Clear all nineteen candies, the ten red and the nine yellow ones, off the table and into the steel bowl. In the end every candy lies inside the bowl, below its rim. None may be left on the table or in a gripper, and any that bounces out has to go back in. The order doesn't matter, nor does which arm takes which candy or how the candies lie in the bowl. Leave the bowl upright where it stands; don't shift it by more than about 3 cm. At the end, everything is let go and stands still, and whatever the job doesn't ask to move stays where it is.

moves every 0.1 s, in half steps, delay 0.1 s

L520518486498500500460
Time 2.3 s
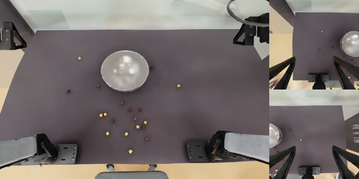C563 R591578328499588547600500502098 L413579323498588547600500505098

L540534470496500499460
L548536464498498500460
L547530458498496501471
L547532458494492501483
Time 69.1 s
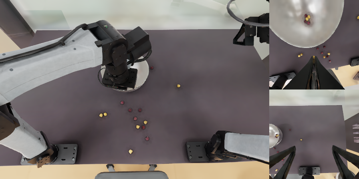C563 R592578328499588547600500501098 L495619313507599508598495482005

L504538569497506503500
L509558566498506501500
L509568558498506501500
L513578550498506500500
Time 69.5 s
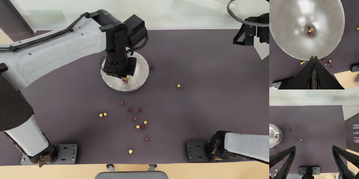C563 R592578328499588547600500501098 L495624325507599510598495482005

L515582542498506500500
L513588534496506501500
L503580513490504506500
L499578504490504506500
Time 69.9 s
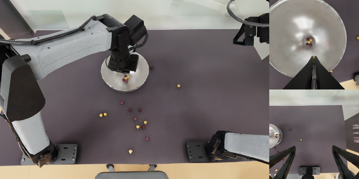C563 R592578328499588547600500501098 L497631333510599514598493480005

L499574504490502506500
L497576503490502506500
L496576501488502507500
L496568499488502506500
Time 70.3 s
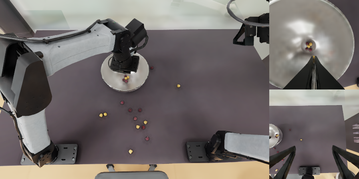C563 R592578328499588547600500501098 L498636336510598515598493480005

L497564497488502506500
L499558496491502504500
L499558496491502504500
L499558494489502504500
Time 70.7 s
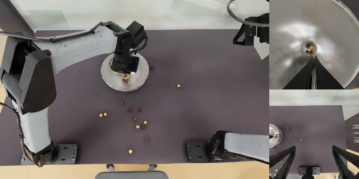C563 R592578328499588547600500501098 L499638338510598515598493479005

L496558493488502506500
L496554491488502506500
L498546489491502504500
L500542490491502502500
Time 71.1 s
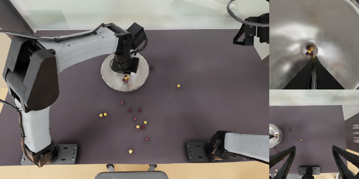C563 R592578328499588547600500501098 L498641339509599514598494479005

L501540488491500502500
L499542487491500504500
L499542487491500504500
L497538485491500504500
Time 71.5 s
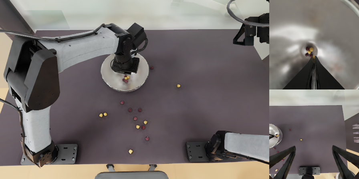C563 R592578328499588547600500501098 L498643339509599513598494479005

L497524487493500503500
L500510492
L503502497
hold
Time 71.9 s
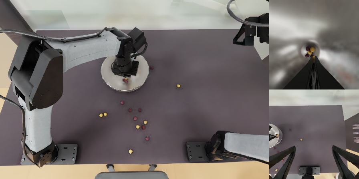C563 R592578328499588547600500501098 L498646338507599511598495479005

hold
L500498498498500500524
L500496500500500500524
L501460486500500500512
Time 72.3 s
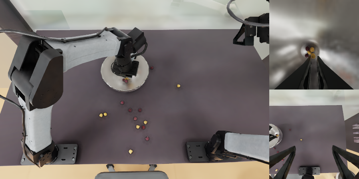C563 R592578328499588547600500501098 L498646337507599510598495479028

L500424473
L502400447
L517376434513500489500
L518368416513500487500
